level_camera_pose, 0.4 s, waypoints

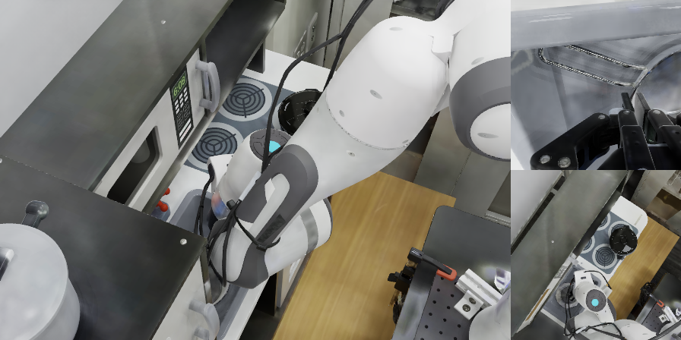R -79 1002 549, -30 95 5, -46 -10 -88, 9. Camera 1034, 0 81 59, 100 0 0
R480751387470595505454490412009

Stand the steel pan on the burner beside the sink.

R481752387471596504454489412000
